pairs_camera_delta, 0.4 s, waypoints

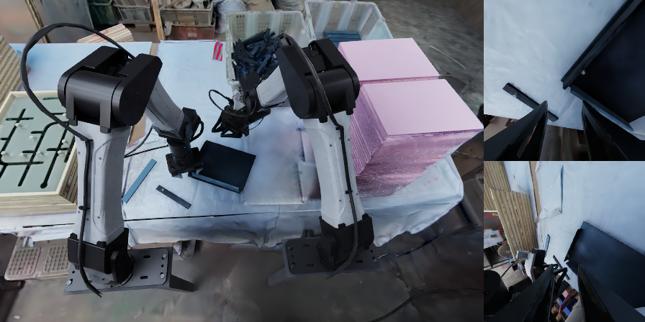R -76 -100 794, -74 31 59, 67 35 66, 36. L -180 40 796, -4 53 85, 95 -25 20, 49. Camera 768, 4 -51 -86

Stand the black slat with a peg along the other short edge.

R: position x=-46 y=+5 z=+15 rotation rx=-1.6 ry=-1.1 rz=-3.8 grip=-1 | L: position x=-5 y=+26 z=-28 rotation rx=+1.5 ry=-9.0 rz=-16.1 grip=+1
